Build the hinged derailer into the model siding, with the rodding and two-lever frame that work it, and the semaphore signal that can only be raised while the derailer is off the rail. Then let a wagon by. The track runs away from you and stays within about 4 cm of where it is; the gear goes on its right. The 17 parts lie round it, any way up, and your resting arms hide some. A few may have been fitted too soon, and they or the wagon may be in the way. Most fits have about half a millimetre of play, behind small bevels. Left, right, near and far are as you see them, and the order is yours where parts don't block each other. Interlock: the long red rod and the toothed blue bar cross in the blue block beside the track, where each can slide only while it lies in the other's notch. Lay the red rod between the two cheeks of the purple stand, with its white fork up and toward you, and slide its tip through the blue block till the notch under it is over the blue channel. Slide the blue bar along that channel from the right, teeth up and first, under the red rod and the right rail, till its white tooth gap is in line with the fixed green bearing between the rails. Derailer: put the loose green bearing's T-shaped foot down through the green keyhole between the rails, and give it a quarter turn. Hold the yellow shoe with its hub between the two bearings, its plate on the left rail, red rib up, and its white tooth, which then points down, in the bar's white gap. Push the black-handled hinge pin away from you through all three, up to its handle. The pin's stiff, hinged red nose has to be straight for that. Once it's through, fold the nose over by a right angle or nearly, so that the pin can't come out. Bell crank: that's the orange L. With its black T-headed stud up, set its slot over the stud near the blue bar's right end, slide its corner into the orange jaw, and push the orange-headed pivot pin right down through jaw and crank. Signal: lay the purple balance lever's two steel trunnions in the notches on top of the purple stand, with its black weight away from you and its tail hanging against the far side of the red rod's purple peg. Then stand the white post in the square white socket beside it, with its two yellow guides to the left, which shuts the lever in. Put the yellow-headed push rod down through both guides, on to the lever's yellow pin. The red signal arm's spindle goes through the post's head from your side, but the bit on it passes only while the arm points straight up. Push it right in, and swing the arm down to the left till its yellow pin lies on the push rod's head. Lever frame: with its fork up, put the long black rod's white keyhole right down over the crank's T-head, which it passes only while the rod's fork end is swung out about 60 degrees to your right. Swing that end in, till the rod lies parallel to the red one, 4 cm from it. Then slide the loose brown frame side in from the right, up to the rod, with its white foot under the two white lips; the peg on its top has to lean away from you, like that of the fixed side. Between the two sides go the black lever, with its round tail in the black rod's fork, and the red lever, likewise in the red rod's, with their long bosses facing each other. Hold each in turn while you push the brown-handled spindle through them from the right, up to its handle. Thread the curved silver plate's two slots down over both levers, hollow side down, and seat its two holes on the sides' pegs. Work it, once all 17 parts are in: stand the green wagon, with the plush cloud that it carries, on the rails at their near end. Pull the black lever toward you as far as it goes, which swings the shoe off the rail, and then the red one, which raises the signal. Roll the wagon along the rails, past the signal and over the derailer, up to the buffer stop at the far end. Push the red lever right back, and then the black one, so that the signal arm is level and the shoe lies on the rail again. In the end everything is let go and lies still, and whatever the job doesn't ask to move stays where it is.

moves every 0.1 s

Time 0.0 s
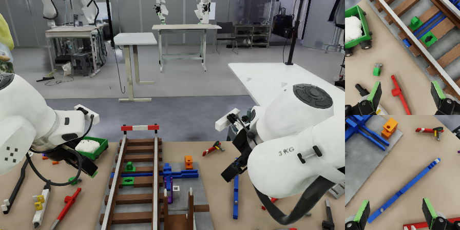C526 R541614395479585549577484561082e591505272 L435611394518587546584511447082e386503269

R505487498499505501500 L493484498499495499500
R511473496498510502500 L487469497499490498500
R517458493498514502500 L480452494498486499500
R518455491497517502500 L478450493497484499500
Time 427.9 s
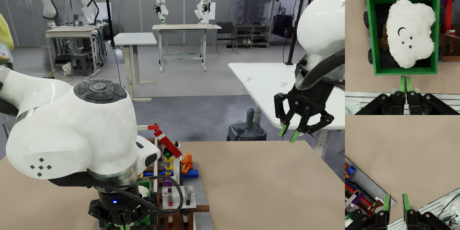C526 R569581386482598511573521434019e593506260 L471616348499598521600500506000e371506289

L500501517
L499500524
L499500531
L499500533
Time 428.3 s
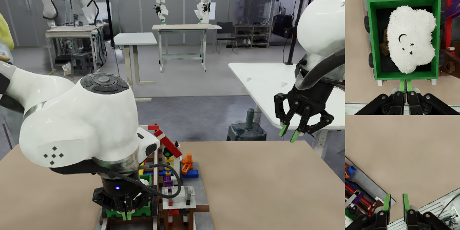C526 R569581386482598511573521434019e593506260 L470616359499598521600500506000e376505290

L500500534
L500500534
L500500533
L500500533
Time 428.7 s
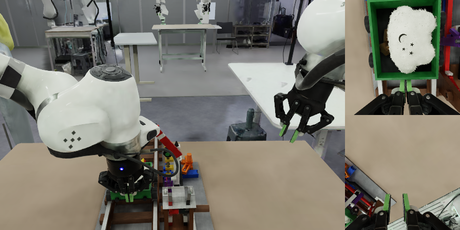C526 R569581386482598511573521434019e593506260 L469616373499598521600500506000e384505292

L500500533
L500500534
L499499534
L499499534
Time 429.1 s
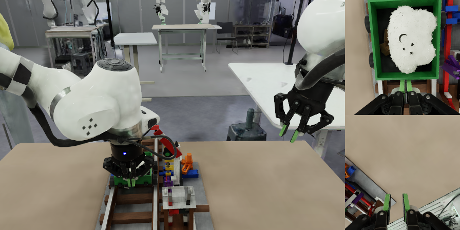C526 R569581386482598511573521434019e593506260 L468616387499598521600500506000e395505294

L500500533
L500500534
L500500534
L499499534
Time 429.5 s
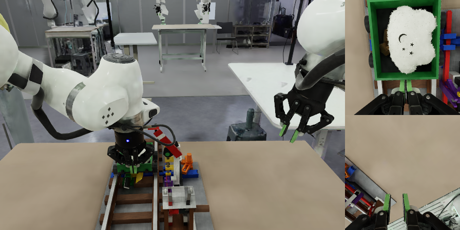C526 R569581386482598511573521434019e593506260 L468616402499598521600500506000e408508296

L499499534
L500499533e524512514
L500499533e521513517
L499499533
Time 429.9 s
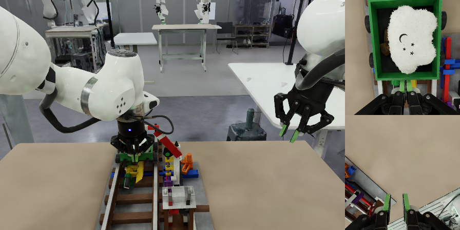C526 R569581386482598511573521434019e593506260 L467616416499598521600500506000e419513301

L500499532
L502500528
L501499520
L500498515
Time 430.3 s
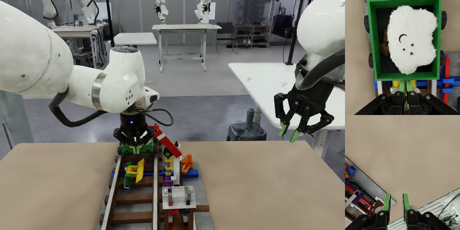C526 R569581386482598511573521434019e593506260 L467617426499598521600500506000e425519307

L500498513
L500499514
L501500511
L502499507
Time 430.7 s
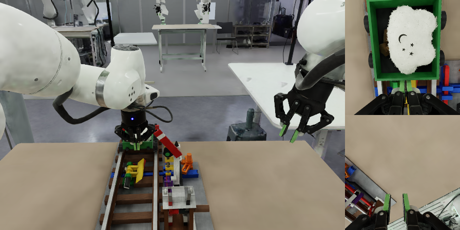C526 R569581386482598511573521434019e593506260 L466617431499598521600500506000e427521310

L501499506
L500498506
L500499505
L500499505
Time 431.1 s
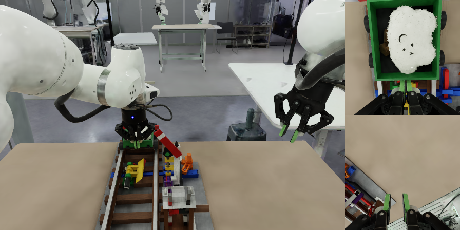C526 R569581386482598511573521434019e593506260 L466617433499598521600500506000e428523311

L501499506
L501499505
L501499502
L500498502
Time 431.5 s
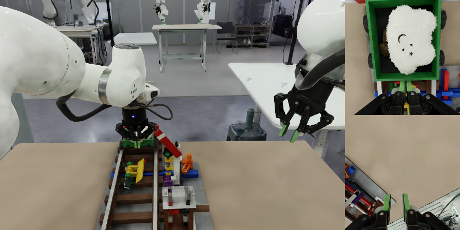C526 R569581386482598511573521434019e593506260 L466617434499598520600500506000e428523312

L500498502
L500498502
L500498502
L500498502
L500498502
L500499502
L500499502
L500499502
L500499502
L500499502
L500499502
L500498497
L501498491
L500489490
L500482490
L499476493
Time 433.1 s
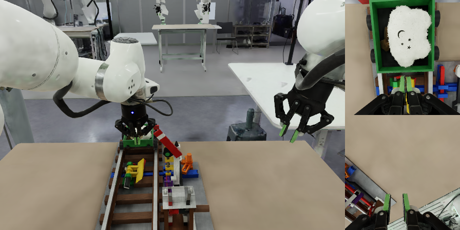C526 R569581386482598511573521434019e593506260 L467611432499598521600499506000e426521309

L499477492
L499488494
L499497496
L499503497
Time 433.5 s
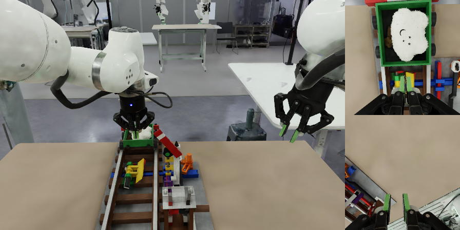C526 R569581386482598511573521434019e593506260 L466606431499598521600500506000e425519308

L500502497
L500501497
L500501497
L500501497
L500501498
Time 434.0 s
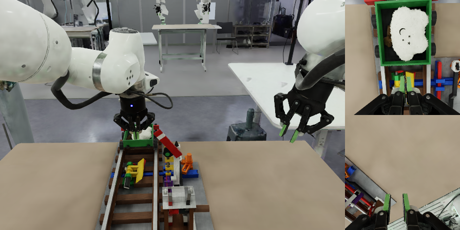C526 R569581386482598511573521434019e593506260 L467607431499598521600500506000e424519308

hold
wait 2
R490501495503497499500 L489495491500501498500
R480502489506494498500 L479490483500501495500
R471504483509493497500 L472486477500502493500
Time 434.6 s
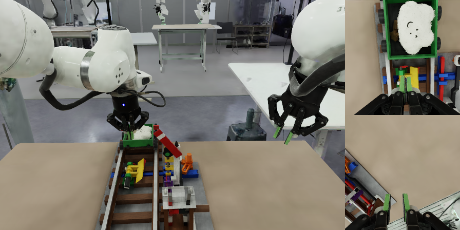C526 R563582383483597515577523441019e593507256 L461604427503598520600495505000e417514304

R472504482509493497500 L472488478500502494500
R472504484509493496500 L476490480501501495500
R471504485509493496500 L476490480501501495500
R471504484509493496500 L474488479500501494500
